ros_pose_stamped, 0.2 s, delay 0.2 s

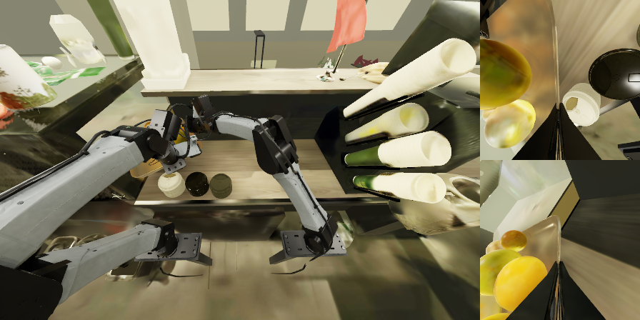R 469 248 156, 47 75 -46, 52 -66 -55, 3. L 260 248 152, 50 21 -84, -70 -47 -53, 3. Camera -82 7 553, 65 -1 -76, -2 -100 0
right_pose: {position: {x: 0.4692, y: 0.2484, z: 0.1558}, orientation: {x: -0.842, y: -0.150, z: -0.346, w: 0.387}}
right_gripper: {position: 0.0033}
left_pose: {position: {x: 0.2600, y: 0.2479, z: 0.1521}, orientation: {x: -0.839, y: 0.465, z: -0.172, w: 0.223}}
left_gripper: {position: 0.0027}

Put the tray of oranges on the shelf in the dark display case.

right_pose: {position: {x: 0.4686, y: 0.2567, z: 0.1204}, orientation: {x: -0.854, y: -0.161, z: -0.330, w: 0.370}}
right_gripper: {position: 0.0000}
left_pose: {position: {x: 0.2583, y: 0.2526, z: 0.1238}, orientation: {x: -0.848, y: 0.457, z: -0.161, w: 0.213}}
left_gripper: {position: 0.0000}
